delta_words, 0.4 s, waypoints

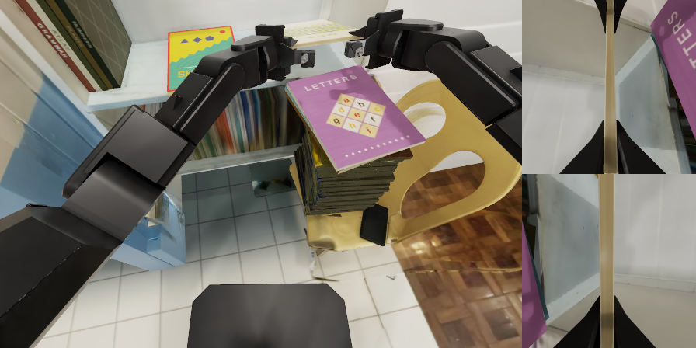R 216 313 553, -48 33 81, -8 -94 34, 9. L 70 313 521, 61 22 76, 8 94 -34, 9. Base. Camera 445, -1 87 50, 100 1 0

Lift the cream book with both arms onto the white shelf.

R left 20 down 11 away 50 tipnear 2 cw 1 close 9 L left 20 down 11 away 52 close 9 B500500501
